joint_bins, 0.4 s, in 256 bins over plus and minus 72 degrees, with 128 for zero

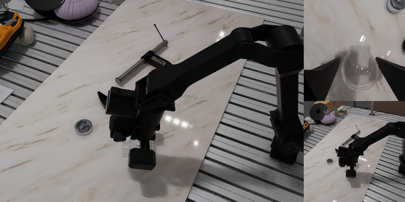R joints 29 107 71 -38 0 0, 351 192 39, 25 14 -96, 48 -87 -1, 86. Camera 84 564 737, 33 -58 -74, -89 -46 -4

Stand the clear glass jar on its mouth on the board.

128 116 108 150 128 128 255
